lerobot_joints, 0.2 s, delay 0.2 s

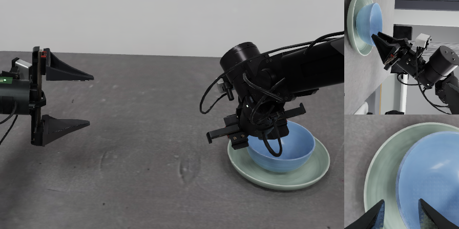R joints 30 86 52 -24 16 8, 342 -167 86, 56 -2 -83, 25 -95 19, 28. L joints -2 79 37 12 72 -61, 293 125 188, 24 -96 -18, 6 -17 98, 83. Camera -338 -62 592, 83 5 -56, 6 -100 0
{"right_j1.pos": 30.4, "right_j2.pos": 86.4, "right_j3.pos": 52.5, "right_j4.pos": -23.6, "right_j5.pos": 16.1, "right_j6.pos": 8.3, "right_grip.pos": 34, "left_j1.pos": -2.2, "left_j2.pos": 79.1, "left_j3.pos": 36.9, "left_j4.pos": 11.7, "left_j5.pos": 72.3, "left_j6.pos": -60.6, "left_grip.pos": 99}

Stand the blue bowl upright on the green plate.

{"right_j1.pos": 25.7, "right_j2.pos": 73.4, "right_j3.pos": 54.5, "right_j4.pos": -37.8, "right_j5.pos": 13.7, "right_j6.pos": 5.0, "right_grip.pos": 57, "left_j1.pos": -2.2, "left_j2.pos": 79.1, "left_j3.pos": 36.9, "left_j4.pos": 11.7, "left_j5.pos": 72.3, "left_j6.pos": -60.6, "left_grip.pos": 100}
